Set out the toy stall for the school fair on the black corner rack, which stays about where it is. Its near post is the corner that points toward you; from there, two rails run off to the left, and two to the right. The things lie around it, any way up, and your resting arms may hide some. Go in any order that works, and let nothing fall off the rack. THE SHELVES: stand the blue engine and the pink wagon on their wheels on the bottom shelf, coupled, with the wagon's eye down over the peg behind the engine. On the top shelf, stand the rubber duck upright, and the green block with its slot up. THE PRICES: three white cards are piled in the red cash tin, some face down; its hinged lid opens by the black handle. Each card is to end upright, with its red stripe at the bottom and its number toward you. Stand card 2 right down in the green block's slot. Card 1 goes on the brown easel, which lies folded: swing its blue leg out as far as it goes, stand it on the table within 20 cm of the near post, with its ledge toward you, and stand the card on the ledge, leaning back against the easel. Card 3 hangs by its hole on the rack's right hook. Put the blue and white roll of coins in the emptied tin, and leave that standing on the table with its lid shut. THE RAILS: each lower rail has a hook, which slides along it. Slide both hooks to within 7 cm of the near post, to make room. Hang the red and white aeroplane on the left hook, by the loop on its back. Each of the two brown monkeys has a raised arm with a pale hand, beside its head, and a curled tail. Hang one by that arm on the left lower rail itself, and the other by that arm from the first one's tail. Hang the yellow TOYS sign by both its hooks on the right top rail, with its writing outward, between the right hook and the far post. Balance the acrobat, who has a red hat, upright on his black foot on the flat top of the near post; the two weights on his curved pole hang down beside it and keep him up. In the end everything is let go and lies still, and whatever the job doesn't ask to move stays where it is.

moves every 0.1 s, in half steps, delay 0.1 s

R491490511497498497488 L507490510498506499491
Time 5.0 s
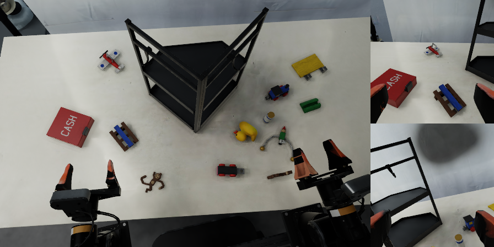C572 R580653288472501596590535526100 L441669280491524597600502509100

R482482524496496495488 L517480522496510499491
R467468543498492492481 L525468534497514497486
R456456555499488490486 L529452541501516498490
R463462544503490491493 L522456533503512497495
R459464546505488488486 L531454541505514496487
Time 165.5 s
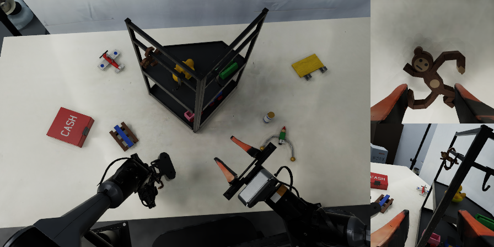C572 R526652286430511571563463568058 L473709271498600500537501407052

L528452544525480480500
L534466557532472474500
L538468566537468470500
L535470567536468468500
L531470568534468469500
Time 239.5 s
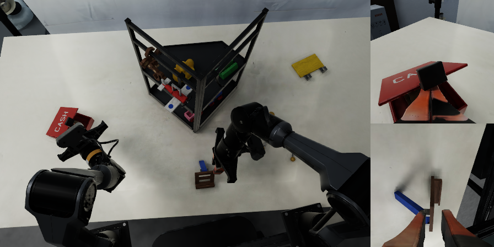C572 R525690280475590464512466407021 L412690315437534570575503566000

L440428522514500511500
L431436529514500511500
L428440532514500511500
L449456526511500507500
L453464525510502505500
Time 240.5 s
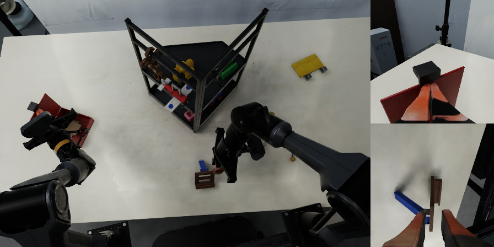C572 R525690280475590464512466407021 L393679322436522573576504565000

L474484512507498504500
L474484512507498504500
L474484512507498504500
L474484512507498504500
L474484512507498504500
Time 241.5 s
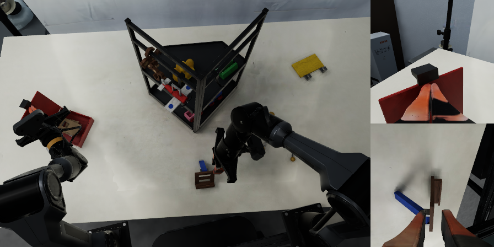C572 R525690280475590464512466407021 L387679324436519574576503565000

L489484505
L489484505
L492488502
L494494500
L496496499
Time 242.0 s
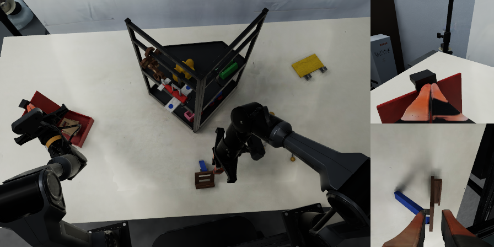C572 R525690280475590464512466407021 L387678325435517574576503565000

L498496499
hold
hold
hold
hold
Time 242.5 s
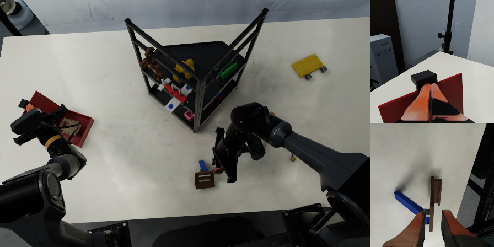C572 R525690280475590464512466407021 L386678325435517574575503566000

hold
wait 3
L521498479
L542494458
L537496462
L543498462497504497514
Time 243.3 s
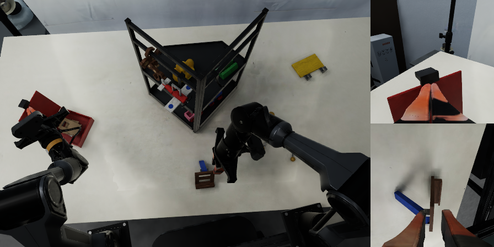C572 R525690280475590464512466407021 L389677320434518573575502566000

L547500461494506493506
L541516475485512484506
L527536494474518476500
L518548505466522470510
L516548510464524471507
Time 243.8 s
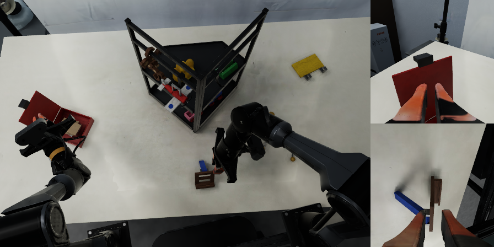C572 R525690280475590464512466407021 L395679316442533575579499561013

L516540512464524471510
L517536509465524473508
L516534506463522474511
L518534503461522474507
L517530501459518475510
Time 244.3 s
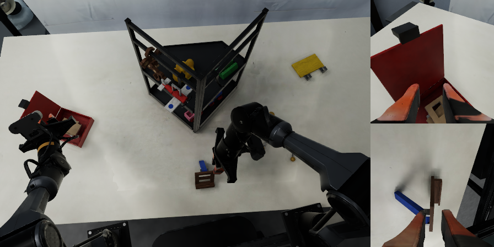C572 R525690280475590464512466407021 L398686318463560571587496549029

L516528497459514475507
L517526495455512476510
L517528493453508476508
L518532490449508478511
L519534488450506479507
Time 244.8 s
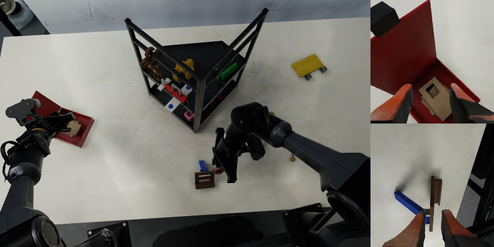C572 R525690280475590464512466407021 L400689318479582553590496543047

L522532489452504481510
L526528490454504485507
L522524491463504488500
L520520490464502490506
L520520490464502490506
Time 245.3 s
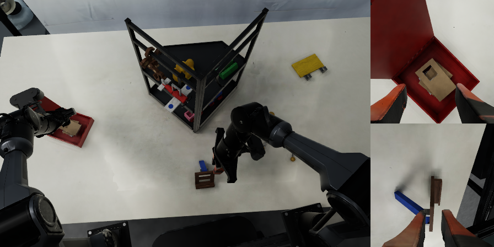C572 R525690280475590464512466407021 L403692317489595529591498542059

L521518492464502492500
L516516491475502495500
L510514493484500496500
L505512494491500498500
L503512497
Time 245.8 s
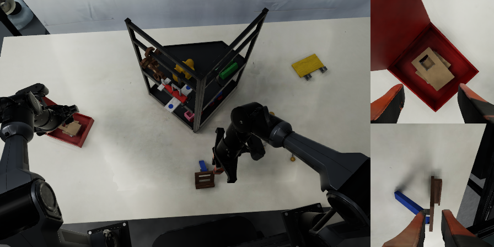C572 R525690280475590464512466407021 L405693316493598516591500541061

L504512499
L504512499
L504510499
L504506499
hold
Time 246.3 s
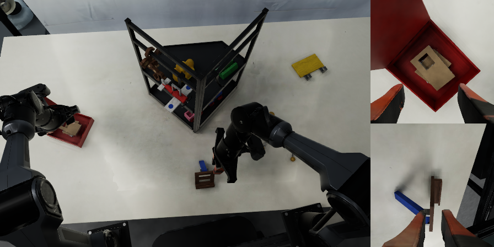C572 R525690280475590464512466407021 L405694316493599514591501541061

hold
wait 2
R503482503511492509500 L508502500504486507500
R505466509522484518500 L516504499508470514500
R506454513530478524500 L523506499513460517500
R507452515533476528500 L523502499518456520500
